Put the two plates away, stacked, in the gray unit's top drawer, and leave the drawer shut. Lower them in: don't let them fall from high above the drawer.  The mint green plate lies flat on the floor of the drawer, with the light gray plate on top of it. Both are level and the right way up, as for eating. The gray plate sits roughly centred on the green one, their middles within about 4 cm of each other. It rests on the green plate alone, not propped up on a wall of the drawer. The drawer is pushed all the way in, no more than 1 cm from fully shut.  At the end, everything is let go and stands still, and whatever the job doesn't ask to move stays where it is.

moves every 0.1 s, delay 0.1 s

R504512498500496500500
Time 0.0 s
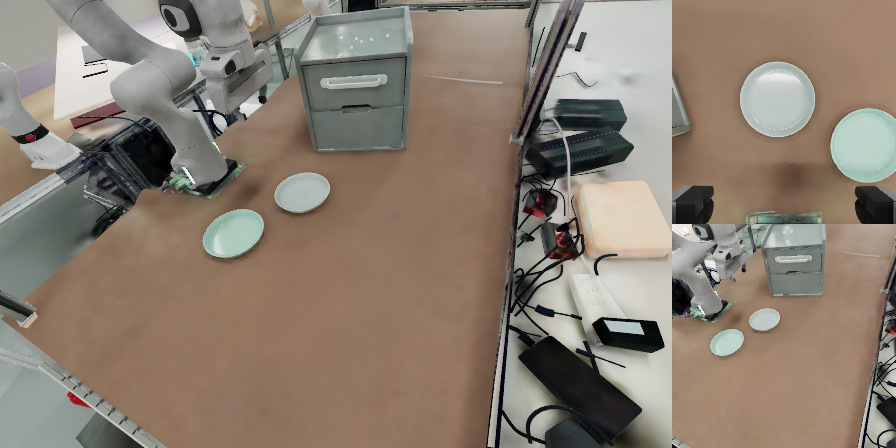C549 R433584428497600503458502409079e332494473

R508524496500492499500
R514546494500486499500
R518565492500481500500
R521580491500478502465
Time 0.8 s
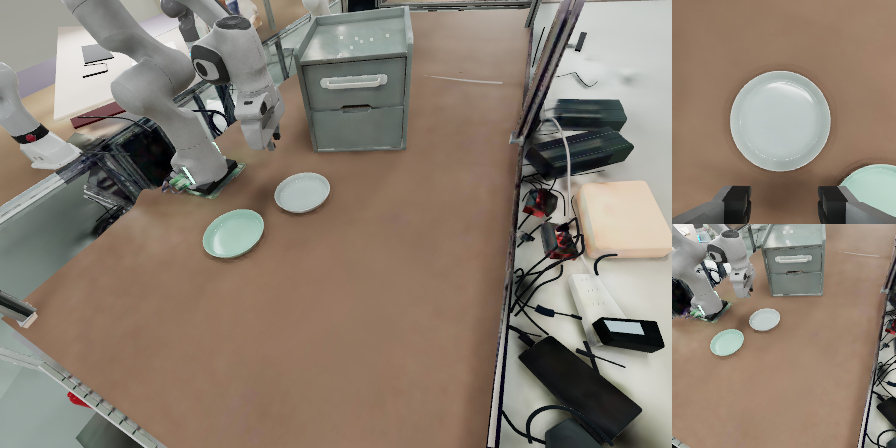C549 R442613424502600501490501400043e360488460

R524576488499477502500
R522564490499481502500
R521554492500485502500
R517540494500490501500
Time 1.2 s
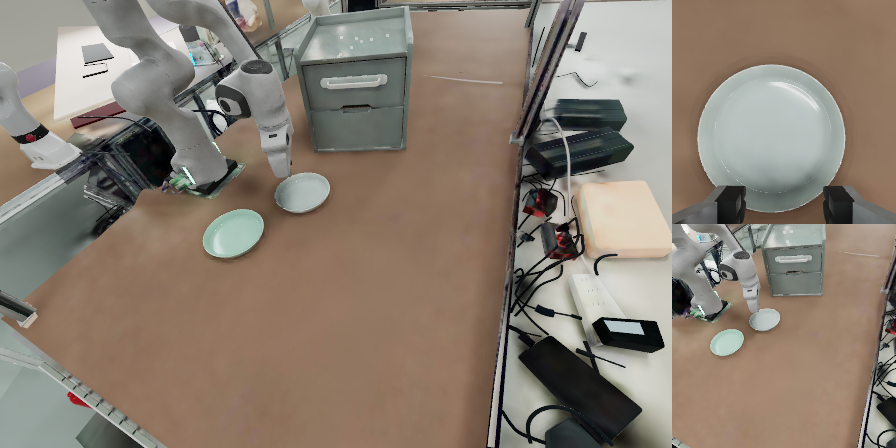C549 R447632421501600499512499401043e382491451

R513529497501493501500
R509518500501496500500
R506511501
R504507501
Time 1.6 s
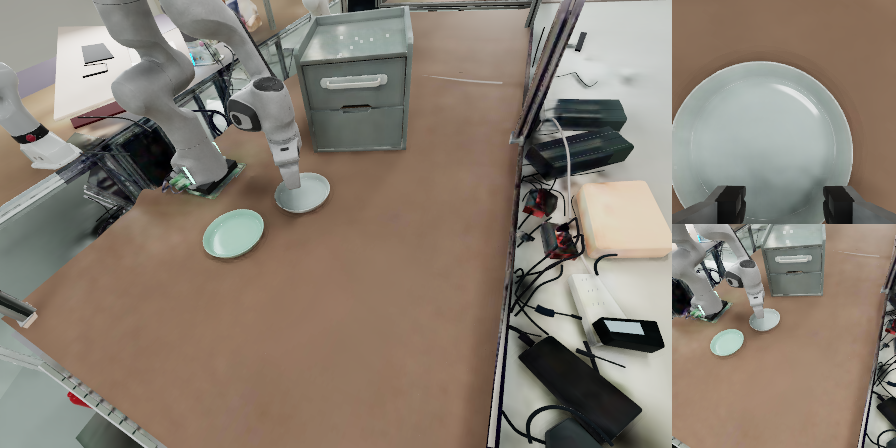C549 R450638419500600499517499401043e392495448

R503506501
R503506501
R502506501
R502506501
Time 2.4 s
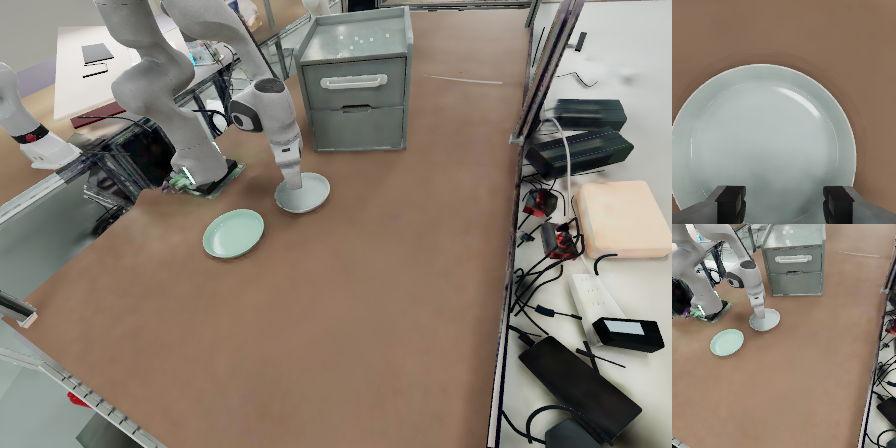C549 R451639420501600500517500402043e393495448

R501503500
R501503500
R501503500
R501503500
R500503500
R500503499
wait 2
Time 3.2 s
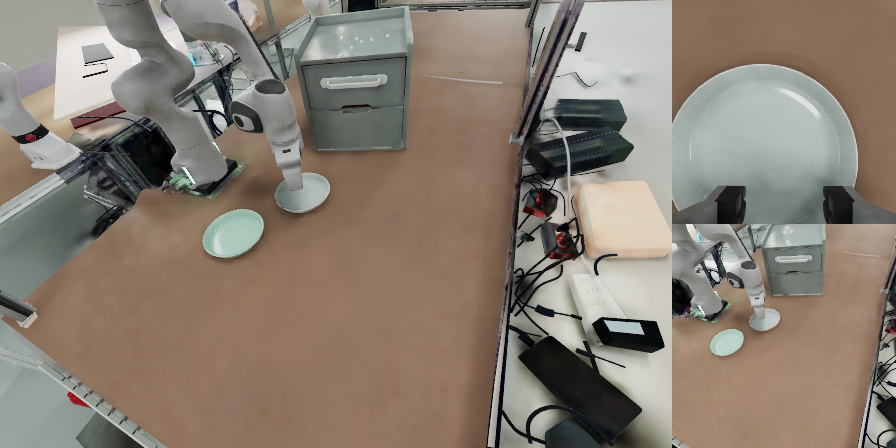C549 R451639420500600500518500402043e394496448

hold
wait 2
R500512499
R500524497
R500536497
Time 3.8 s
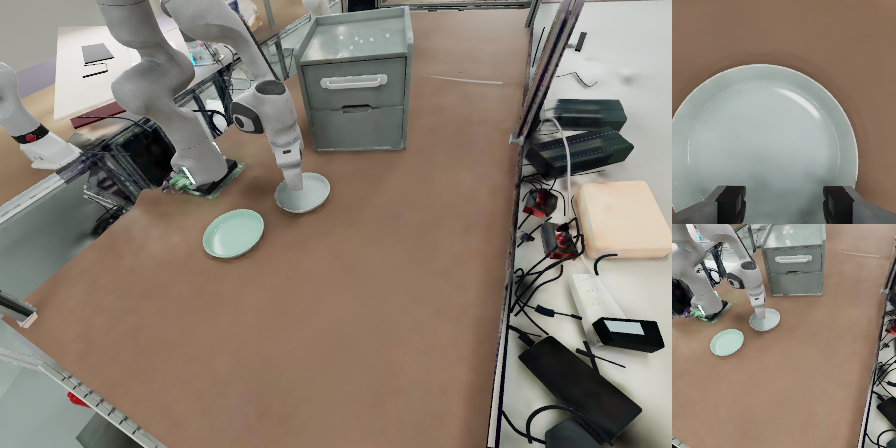C549 R451642420501600500518500402043e398498446

R500545497
R502545495
R503542494
R505528487
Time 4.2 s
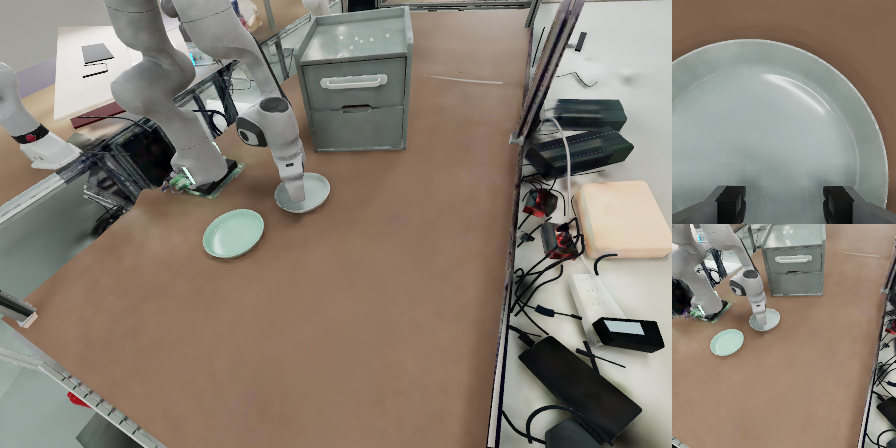C549 R450653419500600500518500402043e405504442

R506515481
R508504473
R509498467
R509496460
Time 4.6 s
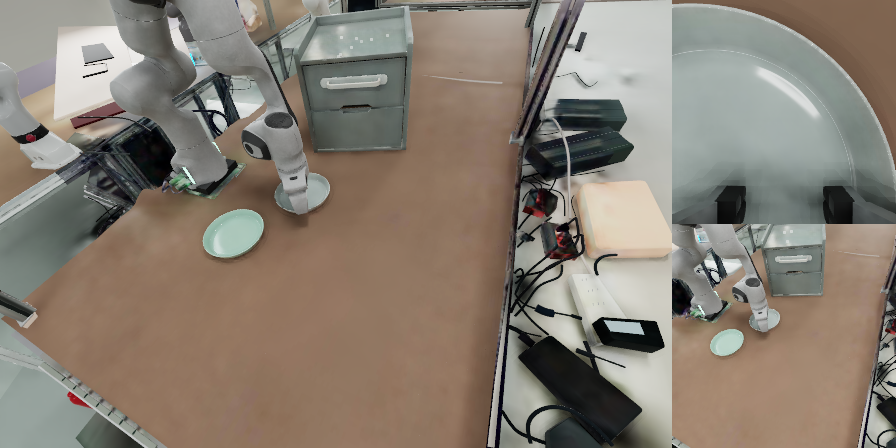C549 R452658412501600499517499401043e410509437

R509497455
R509498451
R510500449
R510501449
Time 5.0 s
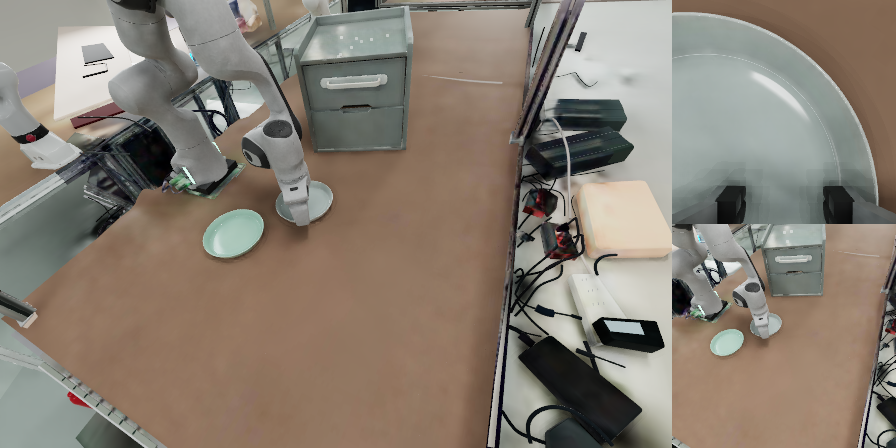C549 R455656397502600500516499401043e408511431

R510501449
R509501452
R508501455500498502500
R506501463500498503500
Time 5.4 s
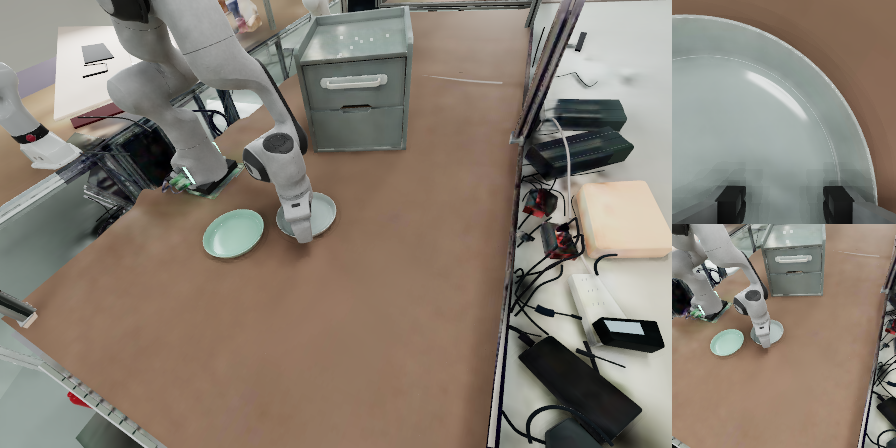C549 R458657383503600500516499401043e408514425

R505501469500498503500
R503500477500498503500
R502499482500497503500
R500498488500497503500
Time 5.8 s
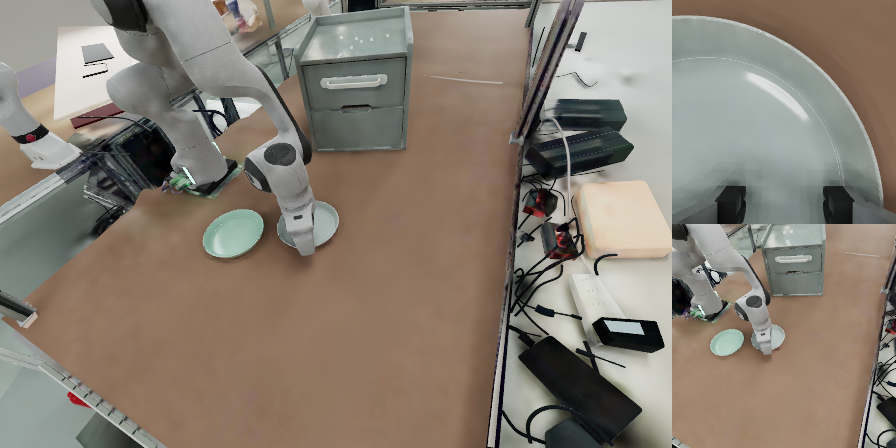C549 R459657377502600500516500401043e408516422

R499498492500498502500
R498498495499498502500
R497497496499498502500
R498497496499498502500
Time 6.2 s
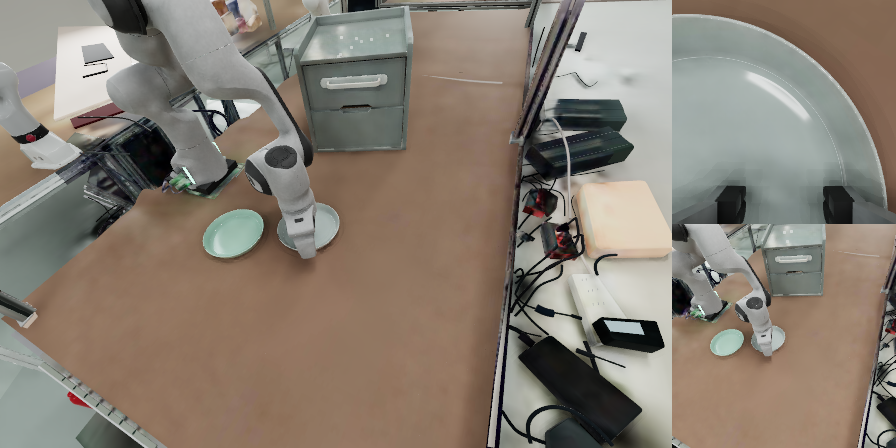C549 R459657376502600500516500401043e408516421

R498497496499498502500
R498497496499498502500
R498497496499498502500
R498497496499498502500
R498497496
R498497497
R498497498
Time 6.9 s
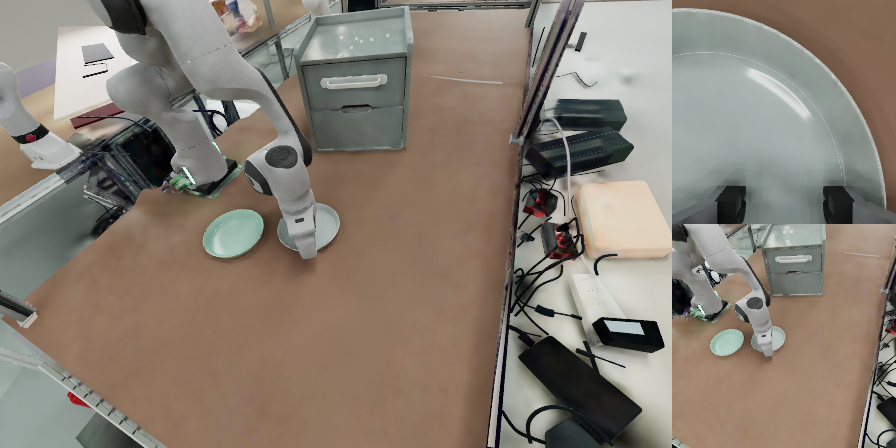C549 R459657375501600500519499402043e408516421

R499498500
R499498501
R499498501
R499498501
R499498501
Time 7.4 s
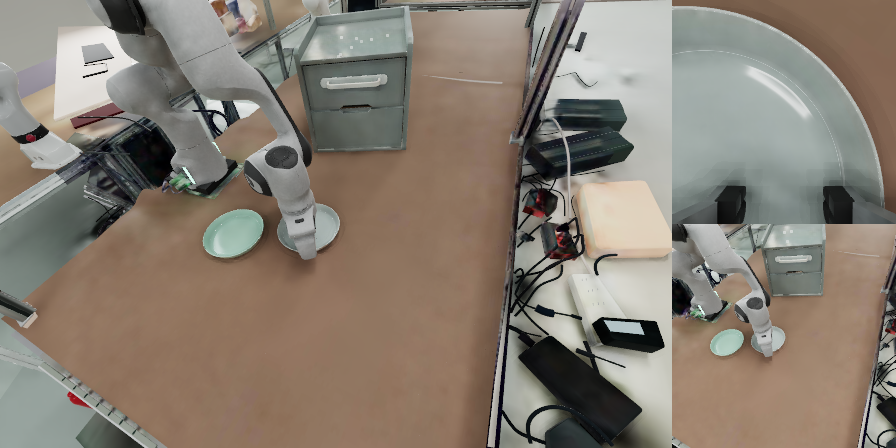C549 R459657375501600500518499402043e408516421

R499498501
R500498501
R500498501
R500498501
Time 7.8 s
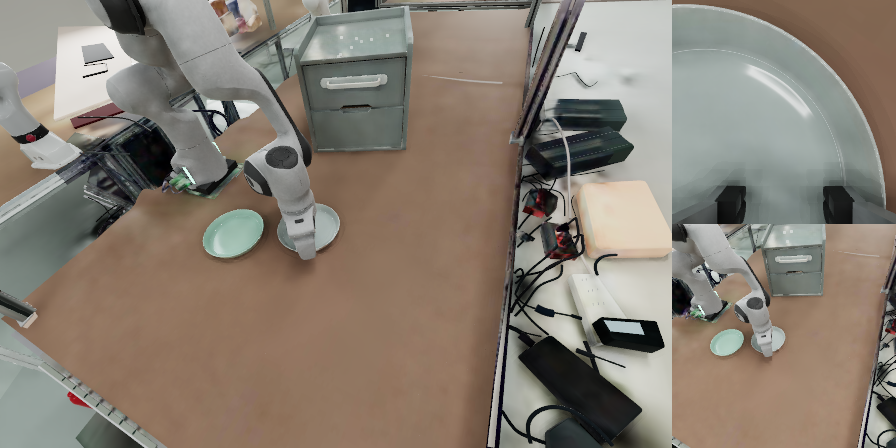C549 R459657375501600500518499402043e408516421

R500498501
R500485501
R500473501
R505456512506501500500
R509444525511503500500
R517437542517505499500
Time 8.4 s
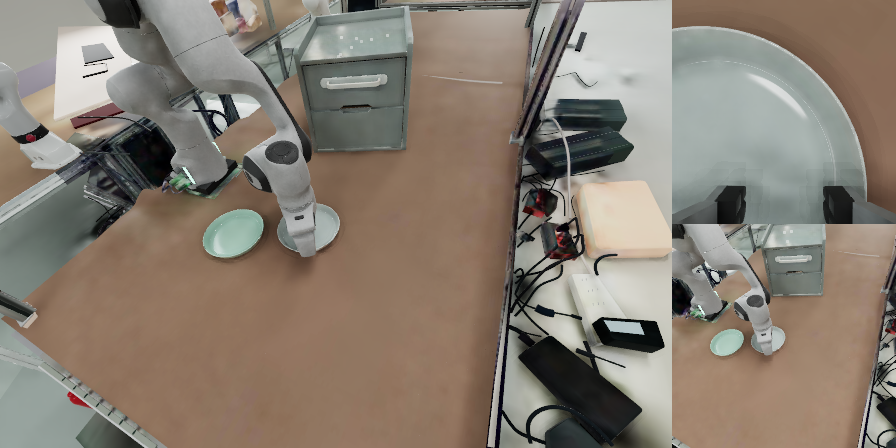C549 R460650376498600503517504402043e404512424

R522436554521507498500
R525439562524507498500
R526443564525507497500
R527446564526508497500
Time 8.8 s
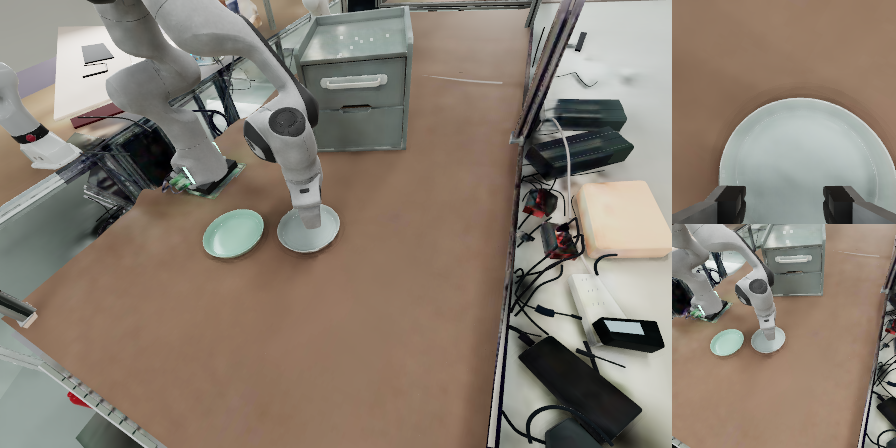C549 R468629395499596529510529405043e397503431

R527448563526508497500
R528449563526508497500
R529450563527508497500
R530449564527509497500
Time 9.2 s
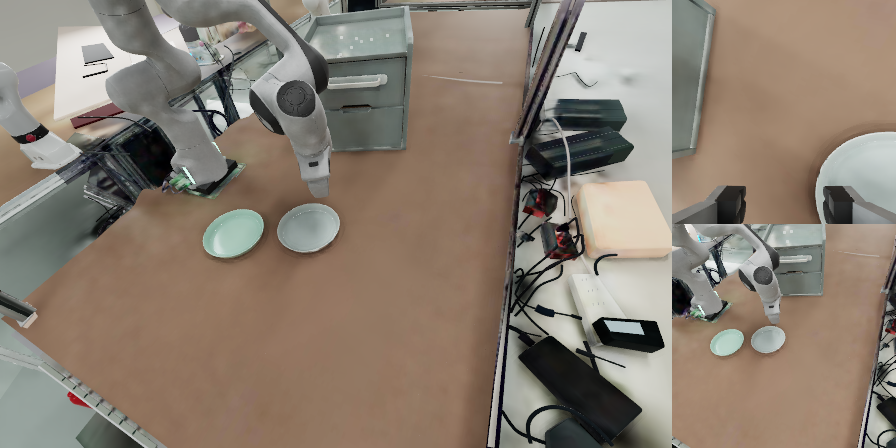C549 R476615414501585553503553415043e393499435

R531449563528509497500
R531449563528509497500
R531448563528510497500
R530450560527510497500
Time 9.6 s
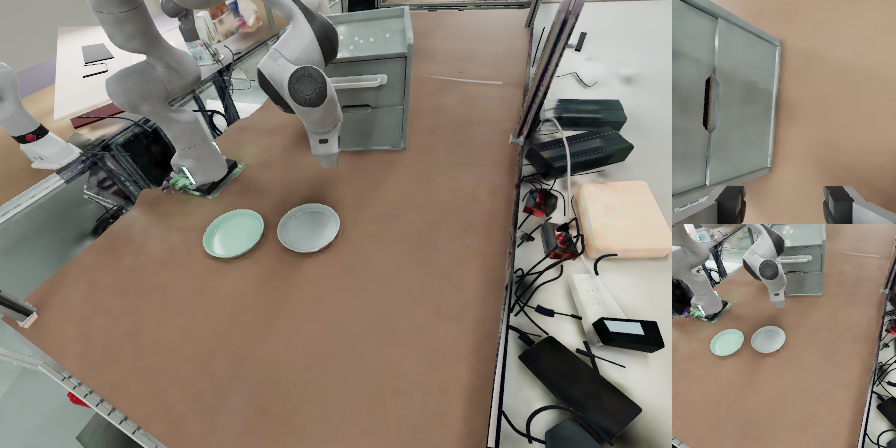C549 R485600433506567574496574433043e393498438

R529452558526509497500
R525459549523508497500
R522465541520507497500
R516474529515506498500
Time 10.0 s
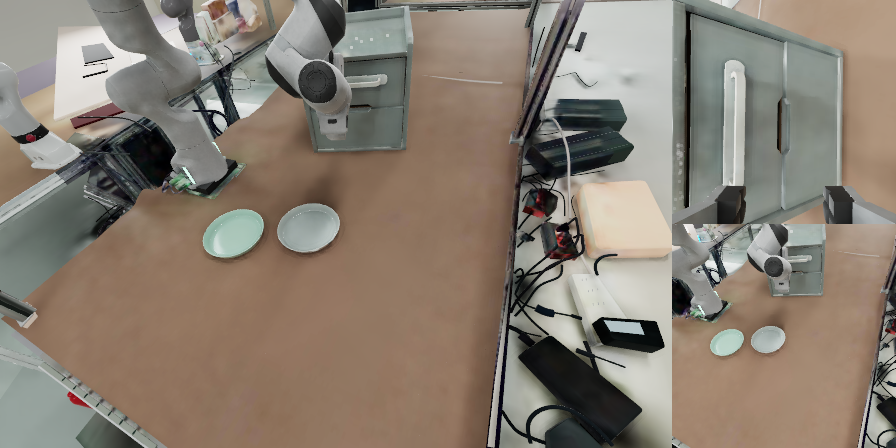C549 R491589447511550586493587451043e393497439

R513480521511506498500
R510486513507505497500
R508490509505504497500
R506492506504503497500
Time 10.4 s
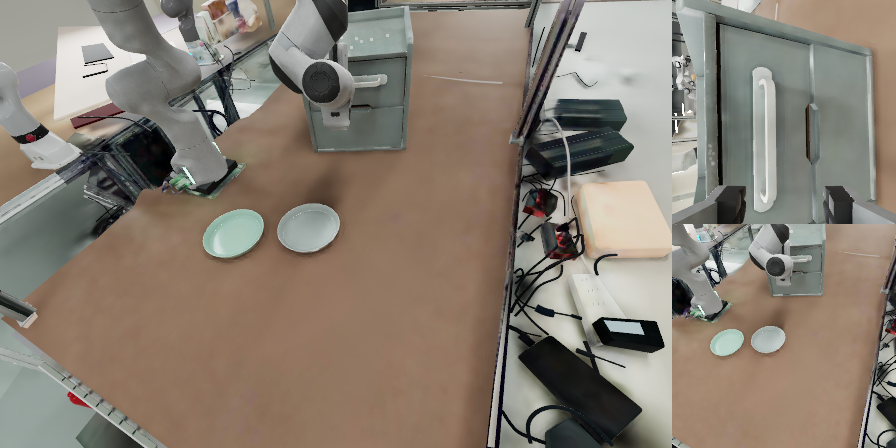C549 R492587450512545588492589455043e393497440

R506492506503503497500
R506493505503503497500
R506493505503503497500
R506493505503503497500
R506493505503503497500
R506493505503503497500
R504494504502503497500
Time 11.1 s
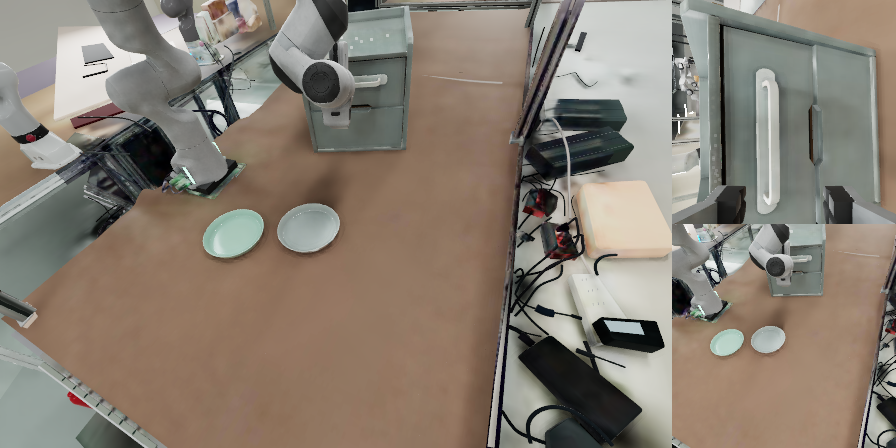C549 R493586451513544589492590457043e393497440

R502496503501502498500
R500498501
hold
hold
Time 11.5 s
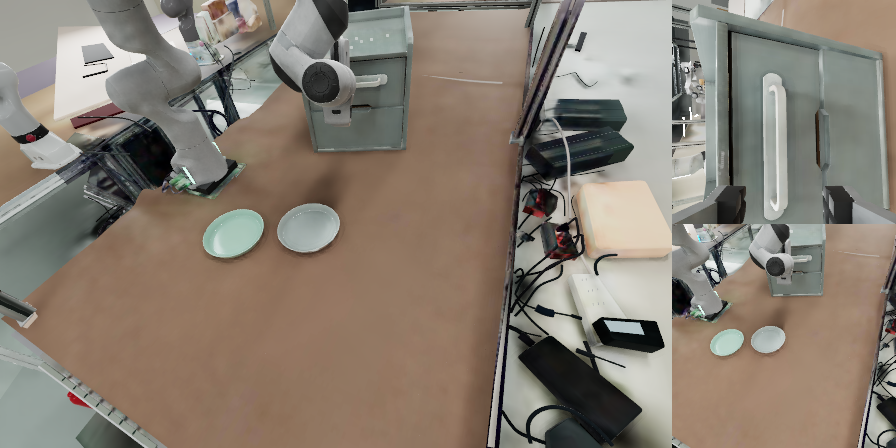C549 R494585451515542589492591458043e393497440

hold
R501505511
R502510522500499499500
R504517535499498499500
R505523543499497499500
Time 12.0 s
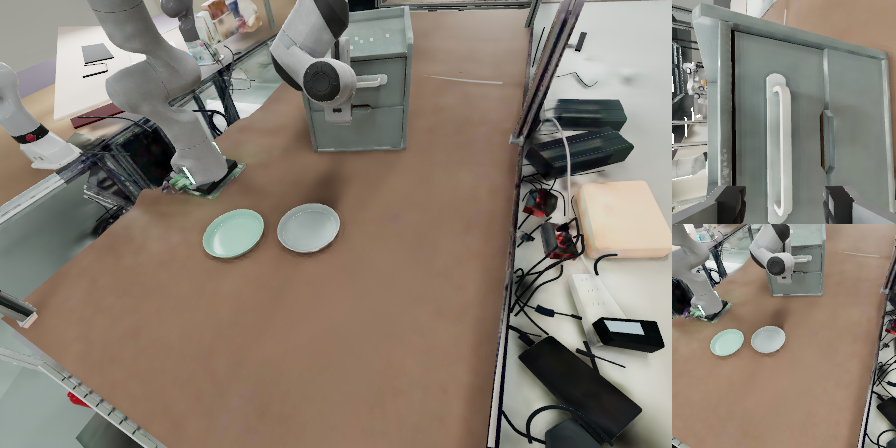C549 R495586457514542590493591459043e393497441

R506525545499497499500
R507527543
R507526537
R507526533
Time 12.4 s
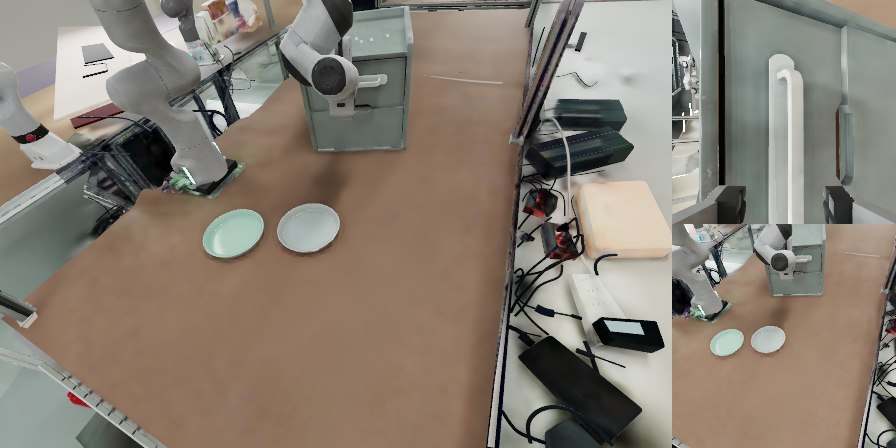C549 R496590469512543590493590458043e395497443

R506524527
R506522523
R505520518
R505518515
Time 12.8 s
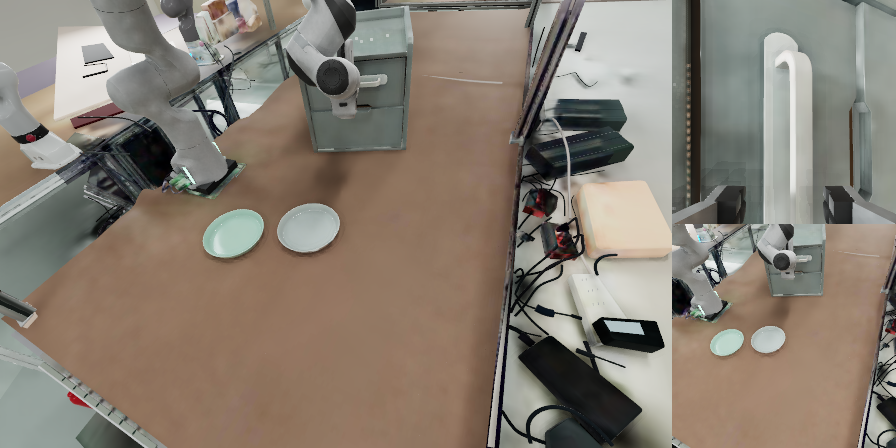C549 R497594476512542590493591458043e397498444

R505516513
R504515512
R504514509500499499460
R503513507500499499460
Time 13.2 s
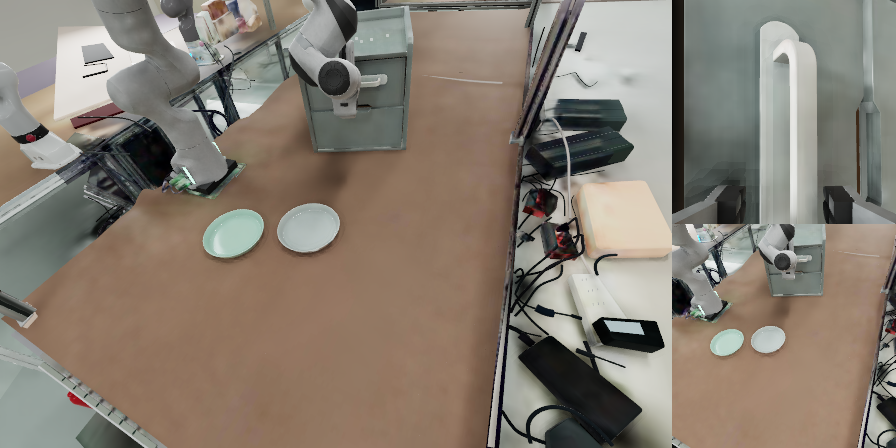C549 R497595478512543589493590458027e398499444

R503510506500499499474
R504504509501498500486
R504504509501498500486
R504504509501498500486
R502504496
R500504483
R498503464
R495503446
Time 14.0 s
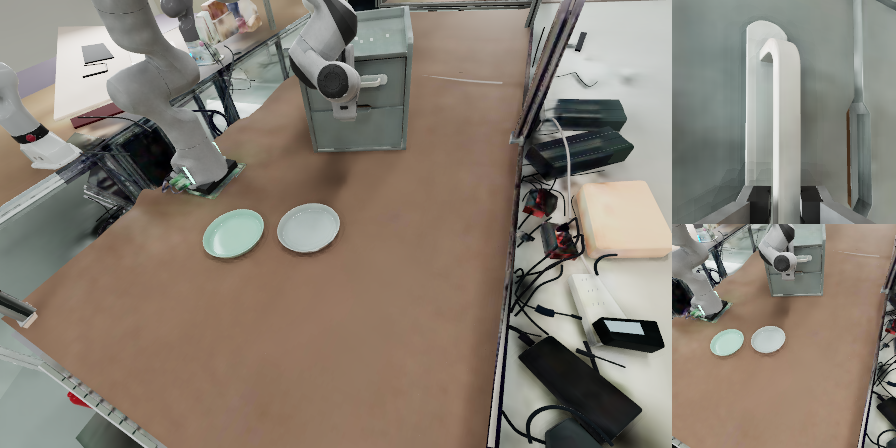C549 R497597474513543589494590457015e398499442

R494503432
R493503426
R493502426
R493502428501497501490
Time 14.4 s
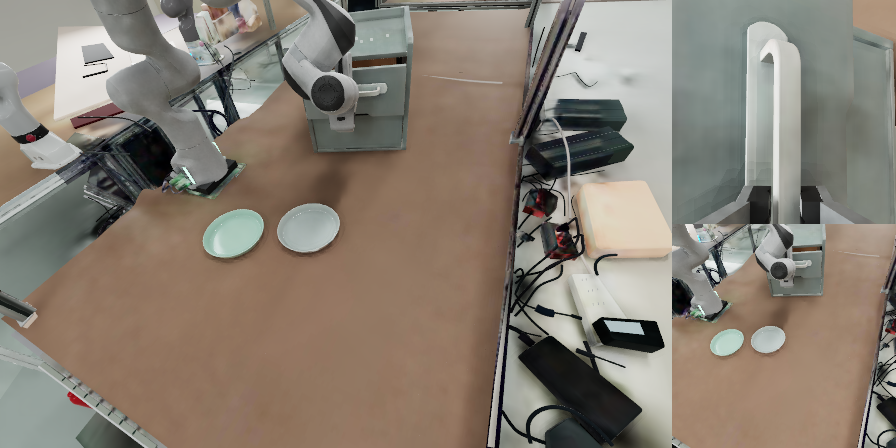C549 R494596455515543589494590457015e397500438

R493502432501497501490
R493502434501497501490
R494501439501497501490
R494501443501497501490
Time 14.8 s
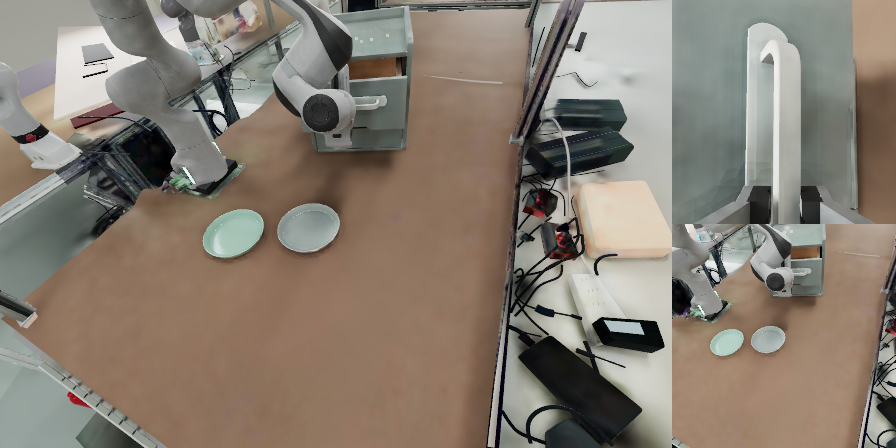C549 R493596439515543589494590457015e397502432

R495501449501496501490
R495501455501496501490
R496501463501496501490
R497501468501496501490
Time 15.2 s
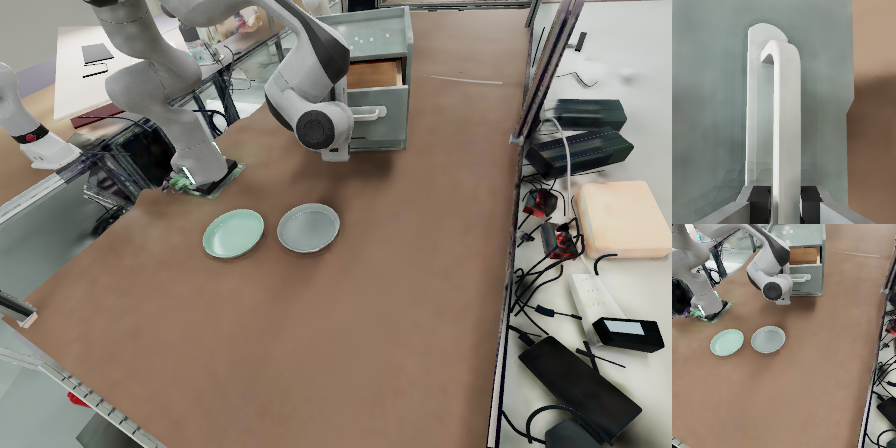C549 R491596427515543589494590458015e398505428

R498501475501496501490
R498501479501496501490
R499501483500496501490
R499501486500497501490
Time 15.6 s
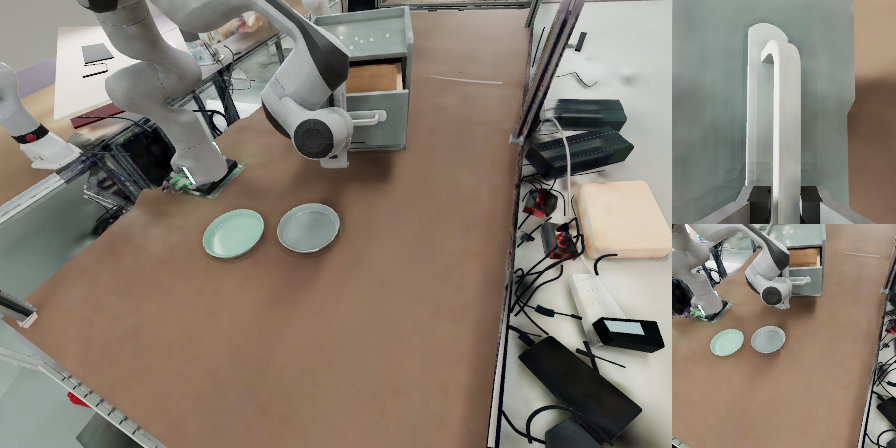C549 R490596423515542589494591458015e398506426

R500501489500497501490
R500501490500497501490
R500501490500497501490
R500501490500497501490
R500501490500497501490
R500501490500497501490
R500501493500497501490
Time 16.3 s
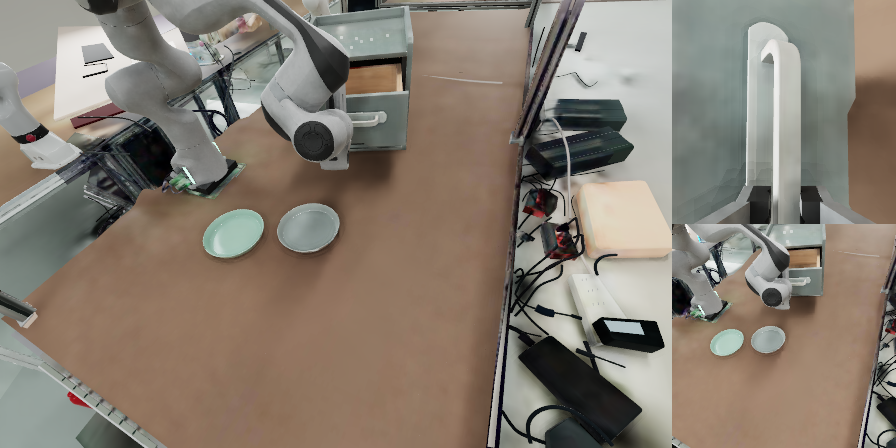C549 R490596420514542590494591458015e399507425

R501501496
hold
hold
hold
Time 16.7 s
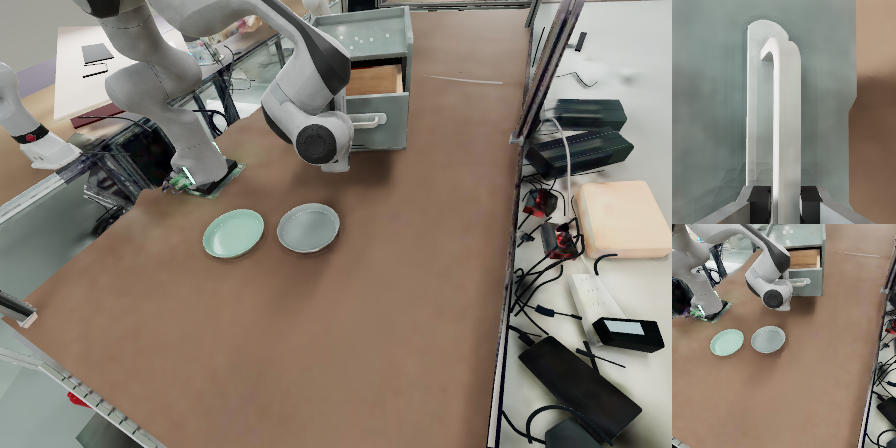C549 R490596420513542590494591459015e399508424

hold
hold
hold
hold
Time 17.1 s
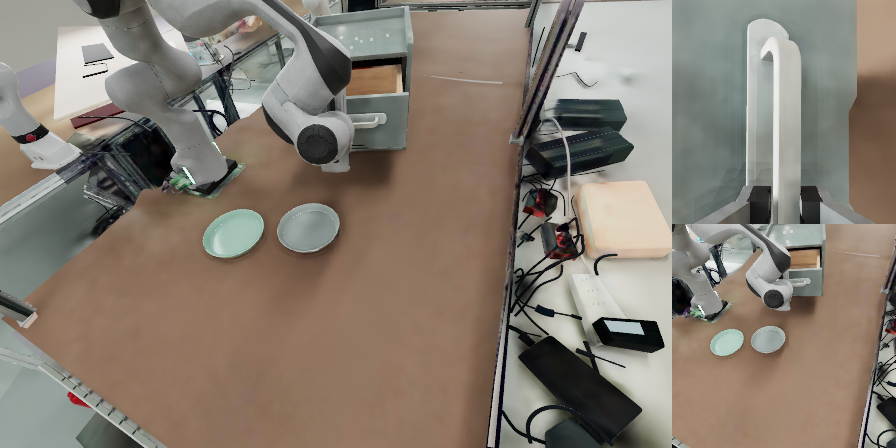C549 R490596420512542590494591459015e399508424

hold
hold
hold
R501501500499500500521
R500500500499500500521
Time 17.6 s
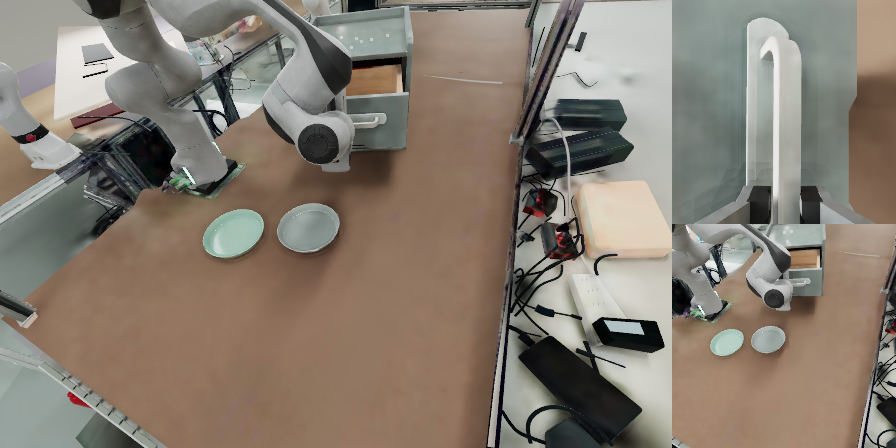C549 R490596420511542590494591458015e399508424

R499495489499501500520
R495493480
R482495468497501502500
R471498460494502504500
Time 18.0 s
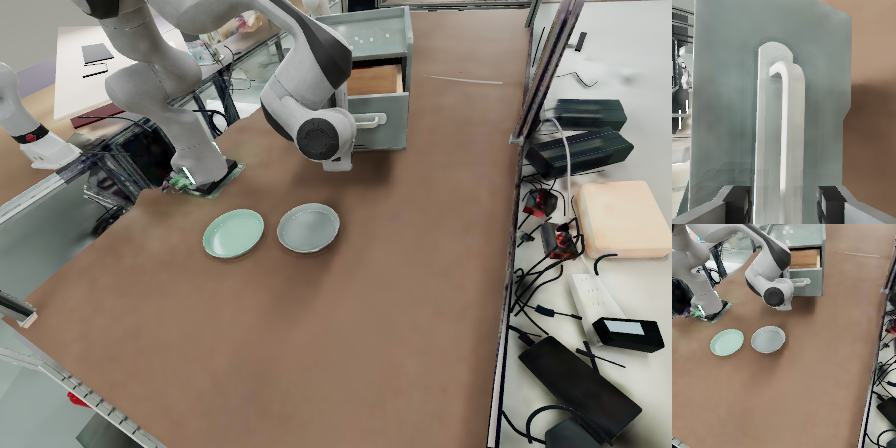C549 R490593411513546588496589454036e398508422

R455510458490503505500
R441519462486503506500
R431526469484504505500
R425530477482504504500
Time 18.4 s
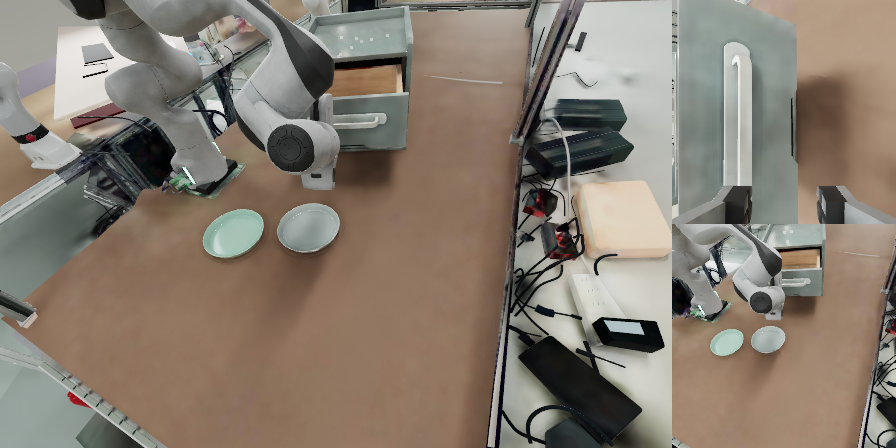C549 R478597396512557581490582444036e395507422

R421533485481504504500
R418535489481504504500
R417536492481504503500
R417536494481504503500
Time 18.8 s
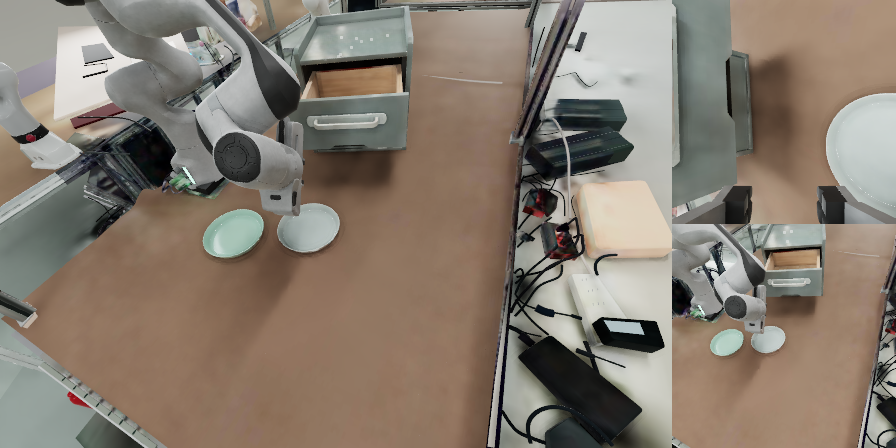C549 R458608384511573568484569429036e389502424

R416537495481504503500
R416538496481504503500
R417538497481503503500
R417538498481503503500
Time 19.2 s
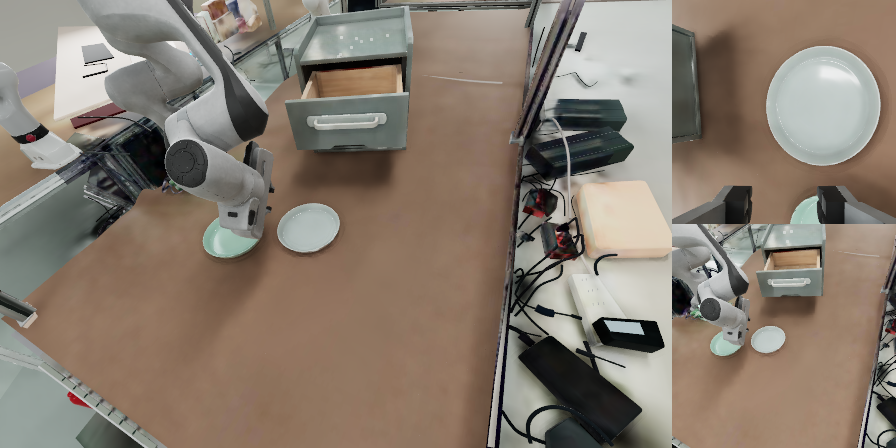C549 R434621374510587549478550416036e383498427

R418538499482503504500
R418538500482503504500
R422536502483503503500
R425535503483503503500
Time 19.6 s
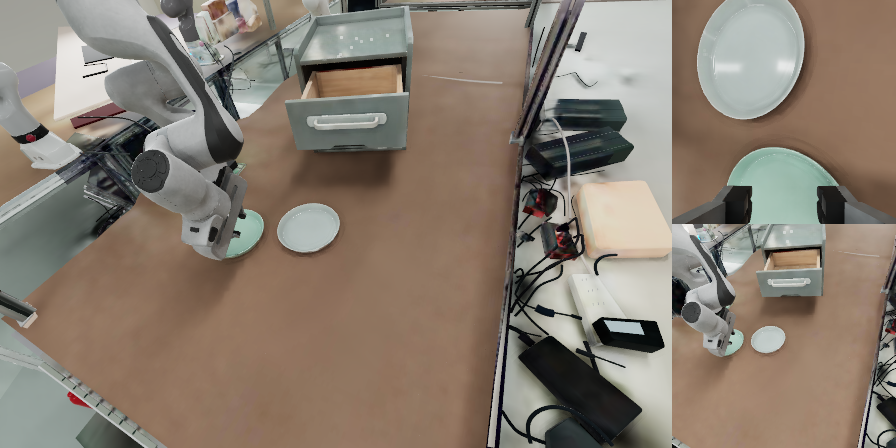C549 R415632368508594532474533409036e380498427

R435530507486502503500
R444527509489502503500
R458522512493501502500
R468519514495501502500
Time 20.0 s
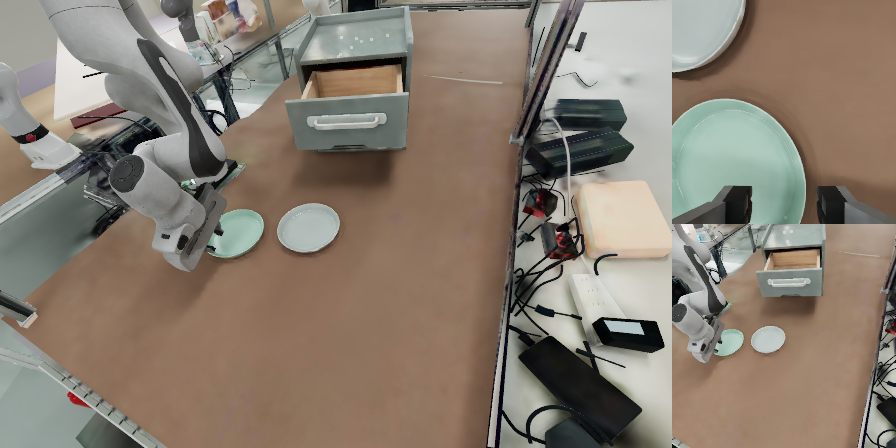C549 R399638364507598518471520406036e377498425

R479514516
R485511518
R488508518
R488507519
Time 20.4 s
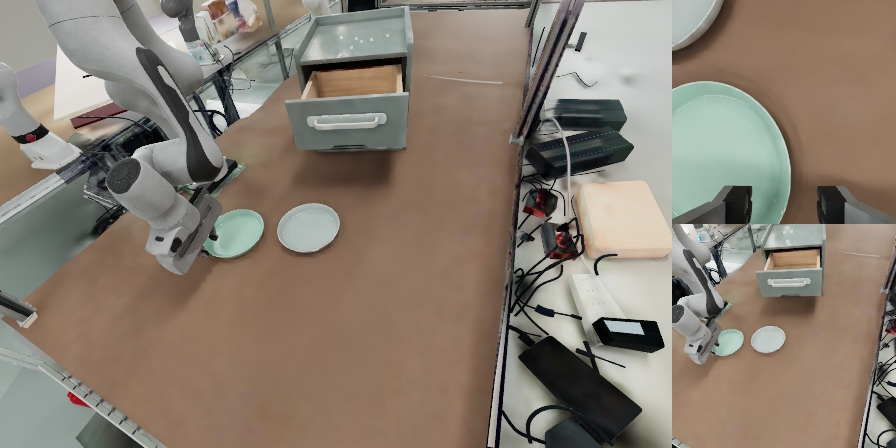C549 R397640363506599516471517406036e377498424

R488507519
R488507519
R488507519
R488507519
R489506518
R492504514
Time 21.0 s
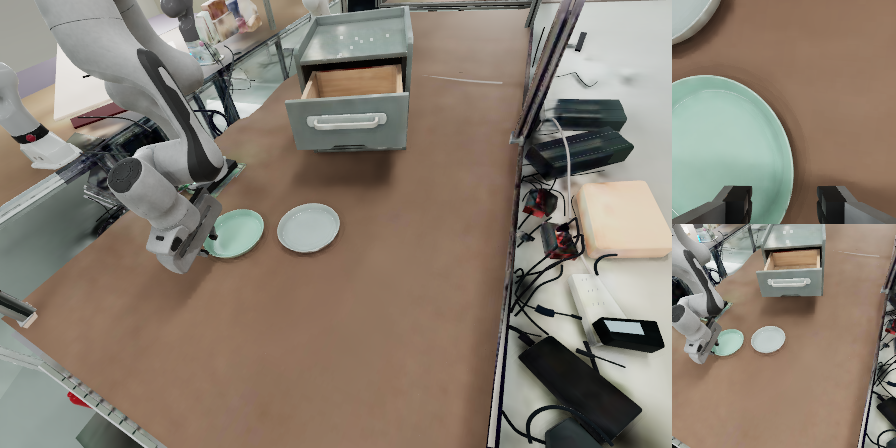C549 R395642366505599516471517406036e377498424

R496501509
R499498504
R501496501
R501496501
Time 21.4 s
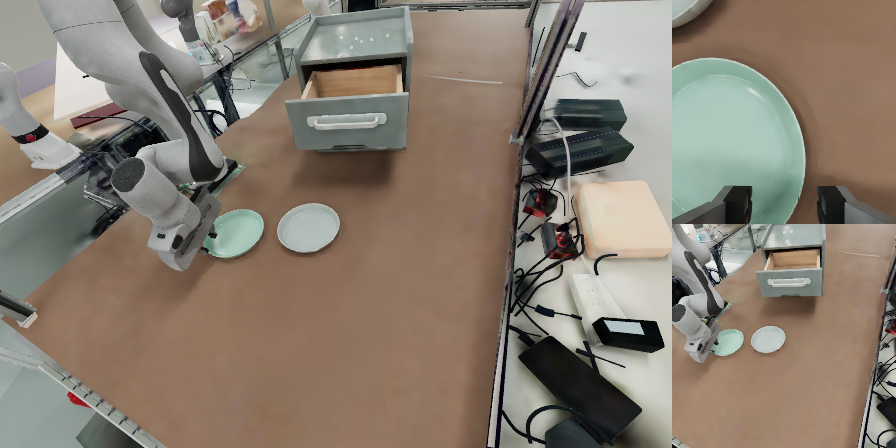C549 R394643368504599516471517406036e377498424

R501496501
R501496501
R501496501
R501496501
R501496501
R501496501
R501497501
R501497501
R501499501
hold
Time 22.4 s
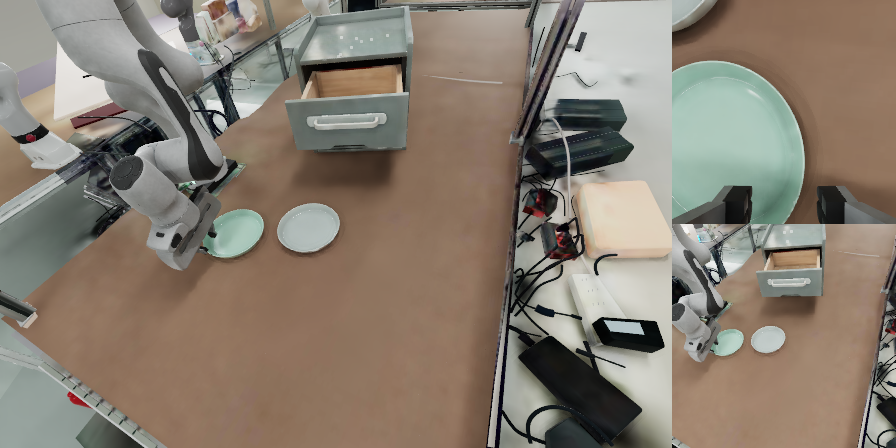C549 R394642367505599516471516406036e377498425

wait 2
R501512500
R502523499
R502532498
R502540496
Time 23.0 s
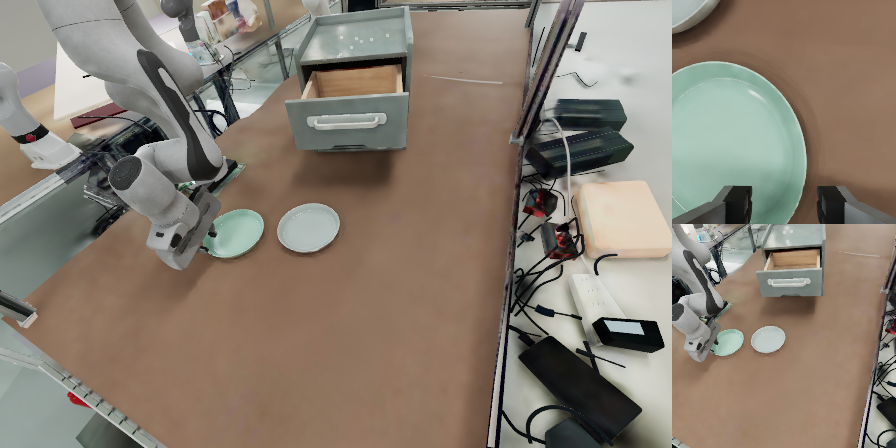C549 R394643368507599516470517406036e377499423

R502540496
R503538494
R505531492
R506525490
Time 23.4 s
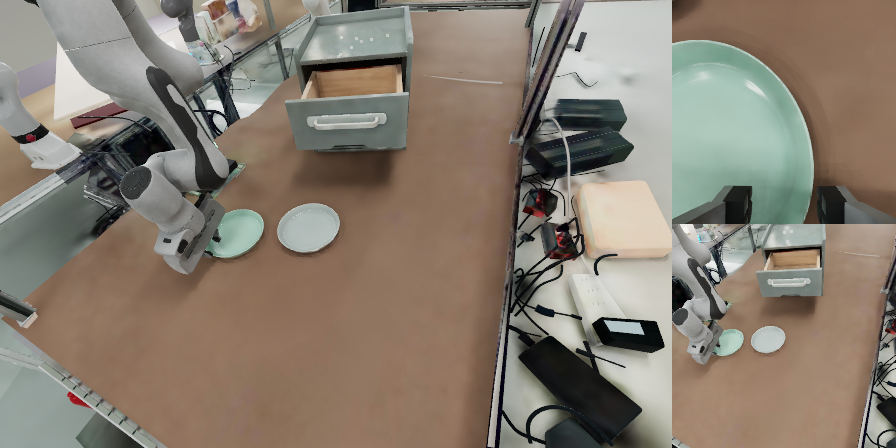C549 R393651369505599516470517406036e379502418

R506521490
R505518490
R505518491
R505518492
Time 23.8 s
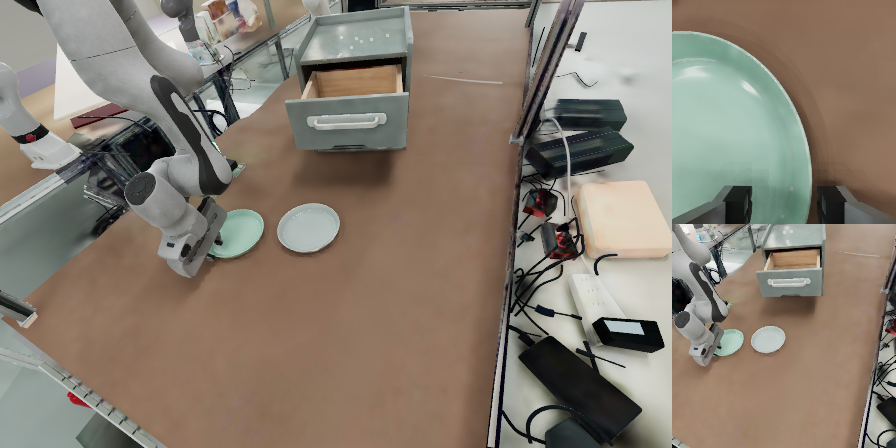C549 R393653369505599516470517406036e380504416

R505519492
R505520492
R505518492500500500464
R506517492500500500464
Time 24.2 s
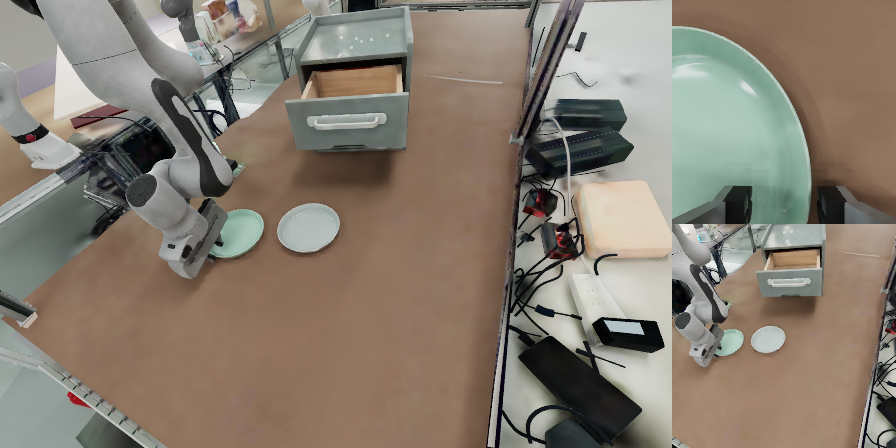C549 R393655369505599516470517406019e380505415

R506515492500500500482
R505515493
R505515493
R505515493
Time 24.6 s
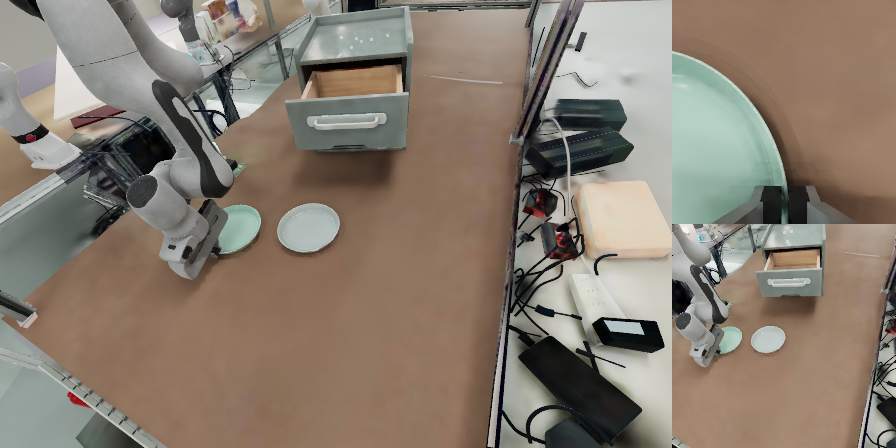C549 R393655369506599516470517406003e380505414

R505502493
R505490493
R505474494
R504459496
